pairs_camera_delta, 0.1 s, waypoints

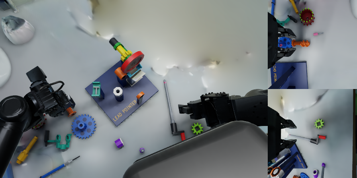R 199 65 826, -28 1 96, -94 22 -27, 46. L -261 75 844, 0 25 97, 82 -55 14, 40. Camera 907, 0 -25 -97

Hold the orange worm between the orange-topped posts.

R: position x=-12 y=+39 z=+7 rotation rx=-9.3 ry=+3.7 rz=+1.1 grip=-1 | L: position x=+1 y=+0 z=+0 rotation rx=-0.2 ry=+0.1 rz=+0.0 grip=+1
